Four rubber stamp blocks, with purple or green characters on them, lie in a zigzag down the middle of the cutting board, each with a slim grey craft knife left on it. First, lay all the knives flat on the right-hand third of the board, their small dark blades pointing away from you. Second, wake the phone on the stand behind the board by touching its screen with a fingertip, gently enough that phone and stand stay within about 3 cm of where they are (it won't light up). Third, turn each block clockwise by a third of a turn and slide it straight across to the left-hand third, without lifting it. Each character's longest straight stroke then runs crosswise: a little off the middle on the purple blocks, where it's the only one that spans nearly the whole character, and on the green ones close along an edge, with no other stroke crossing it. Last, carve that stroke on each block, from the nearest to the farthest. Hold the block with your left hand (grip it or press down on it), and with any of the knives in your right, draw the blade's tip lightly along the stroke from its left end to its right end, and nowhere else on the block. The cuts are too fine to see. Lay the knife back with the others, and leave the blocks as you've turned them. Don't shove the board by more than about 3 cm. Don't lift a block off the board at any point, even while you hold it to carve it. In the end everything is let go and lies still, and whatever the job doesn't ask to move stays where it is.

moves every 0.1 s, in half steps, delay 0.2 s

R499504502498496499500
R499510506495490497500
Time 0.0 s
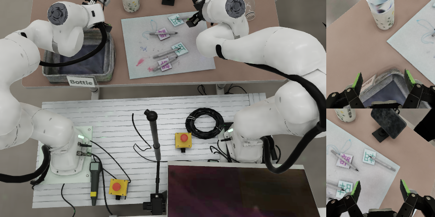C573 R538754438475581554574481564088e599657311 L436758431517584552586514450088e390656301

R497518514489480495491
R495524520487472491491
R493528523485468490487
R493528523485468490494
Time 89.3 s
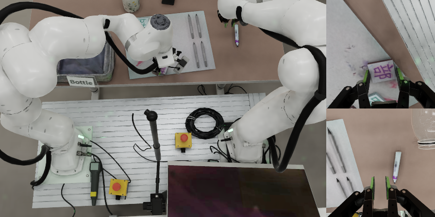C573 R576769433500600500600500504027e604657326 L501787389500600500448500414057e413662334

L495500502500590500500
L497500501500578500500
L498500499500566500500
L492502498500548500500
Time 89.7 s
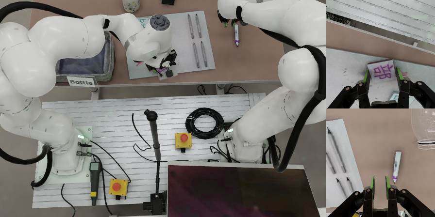C573 R576769433500600500600500504027e604657326 L501787389500600501404500473057e412662334

L485502499498532499500
L472500497497518501500
L464498496500508500500
L460498496
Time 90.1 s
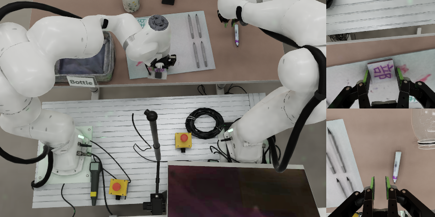C573 R576769433500600500600500504027e604657326 L498788389500600500400500499057e411661333

L462500495
L469500496
L477500497
L479500498
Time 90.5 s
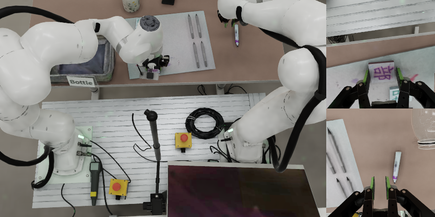C573 R576769433500600500600500504027e604657326 L491787388500600501400500501057e410659328

L480500499
L480500499
L486500497
L486500497500512500500
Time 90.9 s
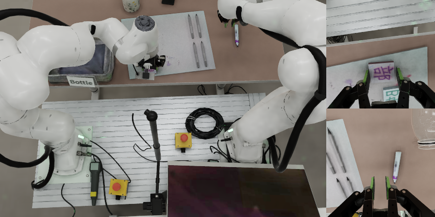C573 R576769433500600500600500504027e604657326 L488787388500600500400500501057e409659324

L485500499500524500500
L489500499498514499500
L494500499498514499500
L498500499500522500500
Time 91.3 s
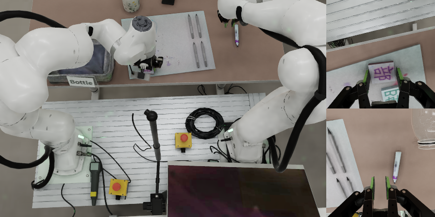C573 R576769433500600500600500504027e604657326 L485787388500600500401500511057e408658322

L498500499500520500500
L498500499500514500500
L497500501500506500500
hold
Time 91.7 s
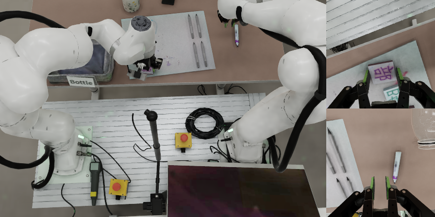C573 R576769433500600500600500504027e604657326 L485787388500600500403500523057e408658322

L498500499500502500509
L498498499500502500509
L498498499500500500508
hold
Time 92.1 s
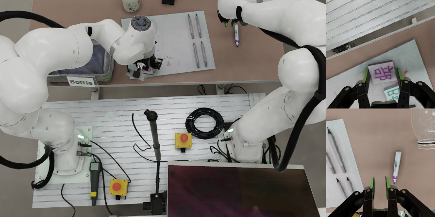C573 R576769433500600500600500504027e604657326 L485787388500600500403500525063e408658322

hold
hold
hold
hold
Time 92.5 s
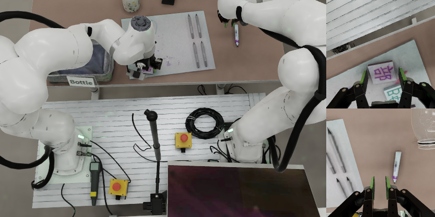C573 R576769433500600500600500504027e604657327 L485787388500600500403500525067e408658322

hold
R486502502 L498494499
R474506503500498500500 L500486500
R449514508 L500474500
R436518513500498500500 L500468500
R447514512 L500474500498500499500
R448512510501498503500 L498486504497496492488
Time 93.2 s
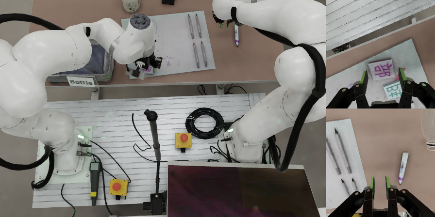C573 R570771434500600500600500506027e601657329 L485783388500600500403500525067e408658319

R444514510 L499494506496492485488
R436518508500498500500 L496494509496494485490
R434520512499498497500 L495496506496492480484
R436514513 L497498510496490476484
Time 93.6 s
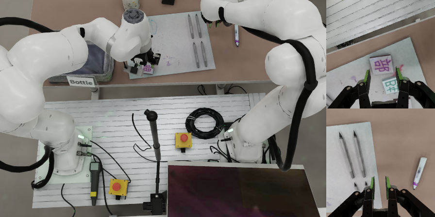C573 R558774436500600500600500508027e595658333 L484780389507600498403507522055e407657315

R444512510499498502500 L494504508497492479485
R446514509 L496504507497490479478
R453512510502498501500 L500500509498490477485
R454510508 L495504511496490476487e432496551
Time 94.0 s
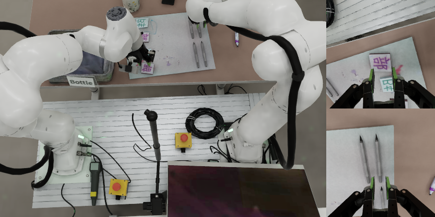C573 R545777437500600500600500509027e588660339 L483780391522597497404522515038e404657313

R466508506 L492510516495486469481e405502576
R475508505499498502500 L490510520495482460485e376512597
R487504505 L488520516494480459477e365522612
R493502501 L487536509492480458484e362530626
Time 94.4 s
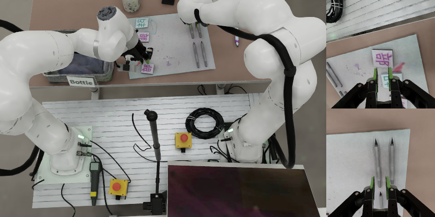C573 R536779439500600500599500511027e584661342 L484777394533594499406533511016e395656317

L489554499490484466493e386534627
L493568492488488474500e412534624
L495574487486492482500e436534611
L497566487489494490500e457530592
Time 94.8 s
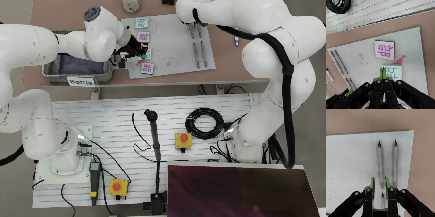C573 R536780439500600500599500511027e583661343 L482776396546589502411546506000e384658325

L498550490494496495500e471524568
L499528497e482516540
L500506504
L497506505
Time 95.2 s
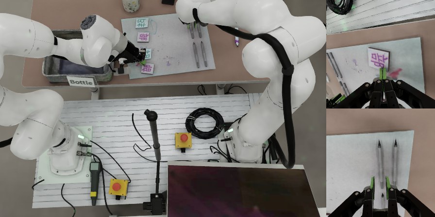C573 R536780439500600500599500511027e583661343 L482784394551586499414551501000e377662336

L498504504
L498504504e496504507
L496504503e496504507
L496504503
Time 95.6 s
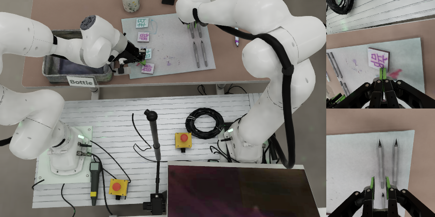C573 R536780439500600500599500511027e583661343 L482785394551586499414551501000e376662338

L496504503
L496504503
L496504503
L496504503
R502510501 L496504503
R503518504 L496504503
R503516504 L496504503
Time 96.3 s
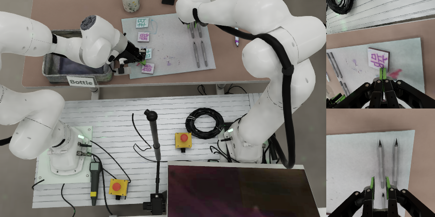C573 R536780439499600500599500511027e583661343 L482785394551586499414551501000e375663339

R500514504 L496504503
R499512502 L496504503
R501518503 L496504503
R501518503 L496504503
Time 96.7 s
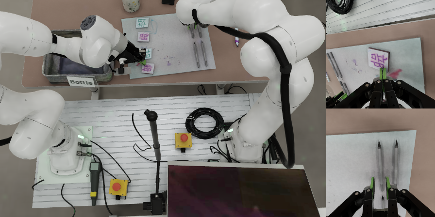C573 R536783439499600500599501511027e582662344 L482785394551586499414551501000e375663339

R501512503 L496504503
R499510502 L496504503
R499510502 L496504503
R499508502501500498473 L496504503
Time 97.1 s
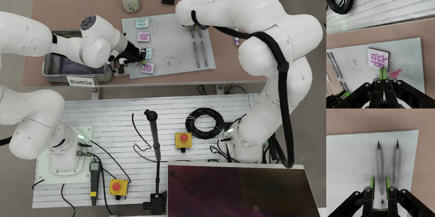C573 R536785439499600500599500511027e581663345 L482785394551586499414551501000e375663339

R499504502501500498473 L496504503
R500502500500500500476 L496504503
R500502500498500499486 L496504503
R500500500498500499492 L496504503
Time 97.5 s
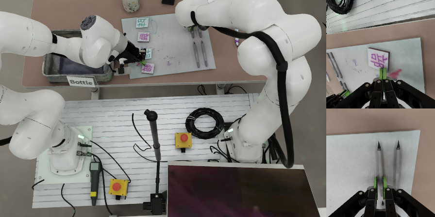C573 R536786439500600500599500511011e580663345 L482785394551586499414551501000e375663339

R500500500500500500492 L496504503
R501502503500500500492 L496504503
L496504503
L496504503
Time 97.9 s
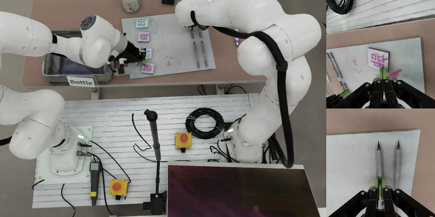C573 R536786439500600500599500511008e580663345 L482785394551586499414551501000e375663339

L496504503
L496504503
L496504503
L496504503
L496504503
L496504503
L496504503
L496504503
L496504503
L496504503
R499492497 L496504503
R497482496 L496504503
R483464476495500506492 L496504503
R469450458492500512492 L496504503
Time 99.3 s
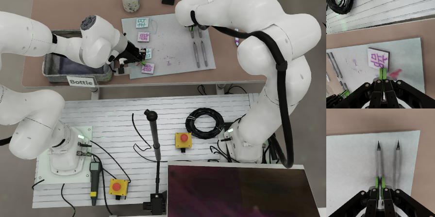C573 R536786440500600500599500512008e581663345 L482785394551586499414551501000e375663339

R460454445489500517492 L496504503
R462466446489502517492 L496504503
R462474446489502517492 L496504503
R461476443489500517492 L496504503
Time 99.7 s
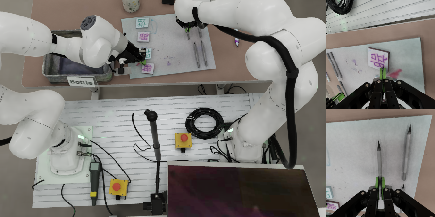C573 R530778431491599493599509511008e585660340 L482785394551586499414551501000e375663339

R461478438488500516492 L496504503
R464482442488502514492 L496504503
R465486440488502516492 L496504503
R467492435487502518492 L496504503
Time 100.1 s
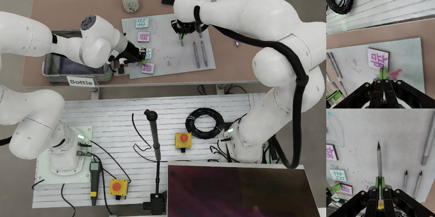C573 R522774419480597485597521509008e588659336 L482785394551586499414551501000e375663339

R469494436489502517492 L496504503
R466494438489504517492 L496504503
R463492435488504516492 L496504503
R468494438488504516492 L496504503
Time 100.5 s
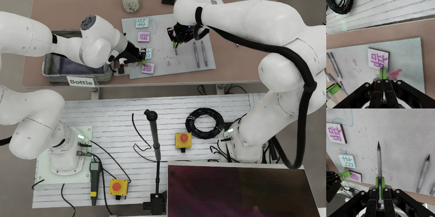C573 R515773407469592476594533504008e591658332 L482785394551586499414551501000e375663339

R467492437488504516492 L496504503
R465492436488506516492 L496504503
R467494437488506516492 L496504503
R467494439489506517492 L496504503
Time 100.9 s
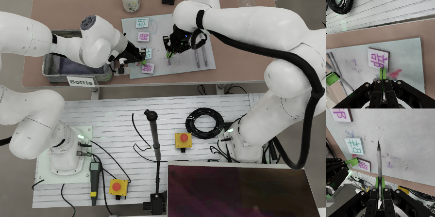C573 R507772393458585468590544497008e594657329 L482785394551586499414551501000e375663339

R467494437489506517492 L496504503
R467494437488506514492 L496504503
R464496438488506514492 L496504503
R462496446490506515492 L496504503
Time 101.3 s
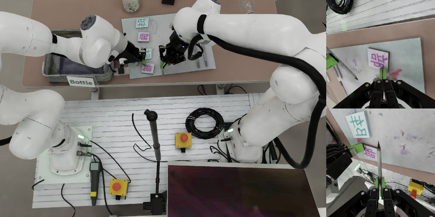C573 R499771378446575462584553488008e596657325 L482785394551586499414551501000e375663339

R470496456492506512492 L496504503
R469500473496506509492 L496504503
R466500488497504510492 L496504503
R470504492498502508492 L496504503
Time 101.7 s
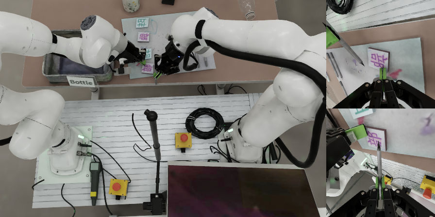C573 R493771370439568460578559481008e595657325 L482785394551586499414551501000e375663339

R477506497500502504492 L496504503
R479502501500504504492 L496504503
R479500497 L496504503
R483502498500502504492 L496504503
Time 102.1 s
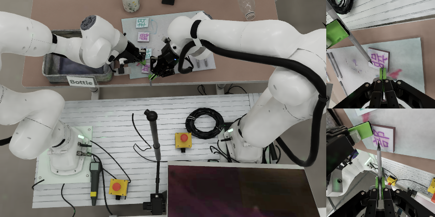C573 R487772369435565460575562479008e593657326 L482785394551586499414551501000e375663339

R485500499 L496504503
R485500499 L496504503
R483500498501500503492 L496504503
R487500500 L496504503
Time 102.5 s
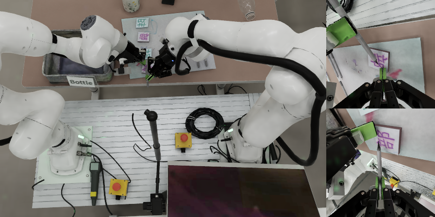C573 R485773369434564461574564478008e591657327 L482785394551586499414551501000e375663339

R496500500 L496504503
L496504503
R498496499 L496504503
R498496499 L496504503
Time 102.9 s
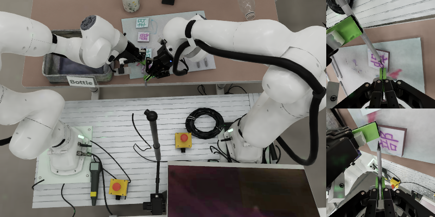C573 R483774369433563461574564479008e589657328 L482785394551586499414551501000e375663339

L496504503
L496504503
L496504503
L496504503
L496504503
R504504502 L496504503
R506508505 L496504503
R505510507 L496504503
R502510505 L496504503
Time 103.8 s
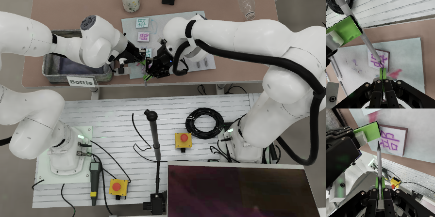C573 R483774369433563461573564478008e589657328 L482785394551586499414551501000e375663339

R499510502 L496504503
R497508501 L496504503
R497506501 L496504503
R499506502 L496504503
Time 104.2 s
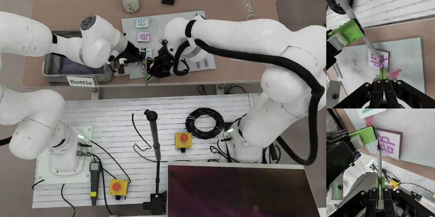C573 R484775369433563461573564478008e589658329 L482785394551586499414551501000e375663339

R499504502 L496504503
R499504502 L496504503
R499504502 L496504503
R499504502 L496504503
R499504502 L496504503
L496504503
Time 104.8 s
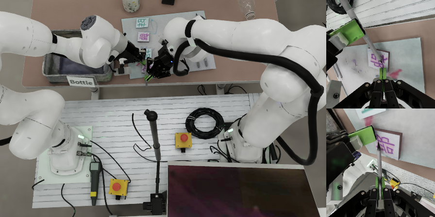C573 R484776369433563461573565479008e588658329 L482785394551586499414551501000e375663339

L496504503
L496504503
R504502502 L496504503
R506502501 L496504503
R511502501 L496504503
R516502499 L496504503
R520502496 L496504503
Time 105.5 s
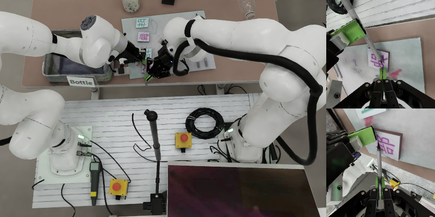C573 R484776369433563461573565479008e588658329 L482785394551586499414551501000e375663339

R523502494 L496504503
R523502494 L496504503
R523502494 L496504503
R523502494 L496504503
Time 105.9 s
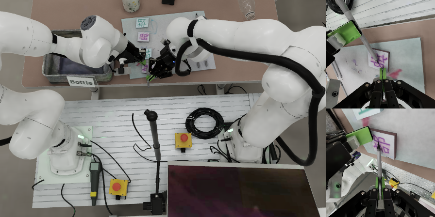C573 R486776370433563461573565479008e590657328 L482785394551586499414551501000e375663339

R523502494 L496504503
R519502494 L496504503
R516502495 L496504503
R517502493 L496504503
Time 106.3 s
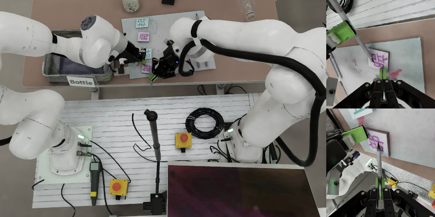C573 R489776369433563461573565479008e592657327 L482785394551586499414551501000e375663339

R519502494 L496504503
R519502494 L496504503
R512502495 L496504503
R507502495 L496504503
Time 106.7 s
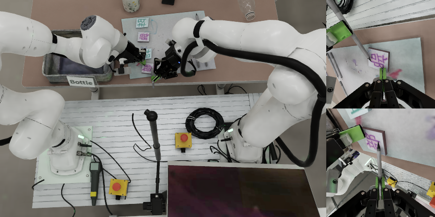C573 R491776369433563461573565479008e593657326 L482785394551586499414551501000e375663339

R507502495 L496504503
R507502495 L496504503
R504500496 L496504503
R504500497 L496504503
L496504503
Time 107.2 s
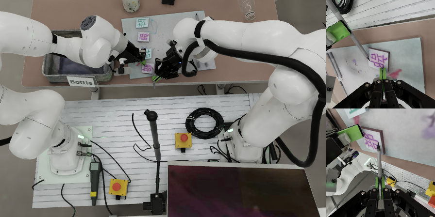C573 R492776369433563461573565479008e594657326 L482785394551586499414551501000e375663339

L496504503
L496504503
L496504503
R498494499 L496504503
R495490502 L496504503
R491486505 L496498503
